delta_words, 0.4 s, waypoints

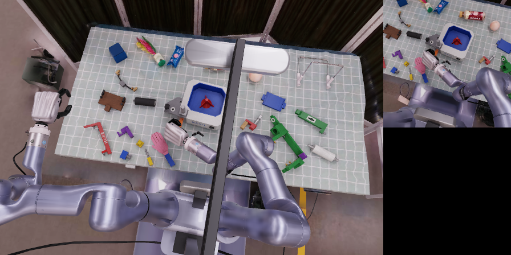R -63 1135 335, 6 94 35, -98 -1 19, 5, tips -24 96 103, -45 103 130, -41 79 80, -55 82 68, -71 77 58. L -438 893 364, 48 76 44, 5 -52 85, 28, tips 9 100 121, 30 120 148, 33 77 94, 46 80 80, 63 78 73. Camera 1177, 0 96 28, 100 0 0

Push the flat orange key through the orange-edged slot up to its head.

R right 3 up 1 away 10 tipnear 1 close 1t500500500 L right 1 down 1 tipaway 0 open 4t500500500i500498499
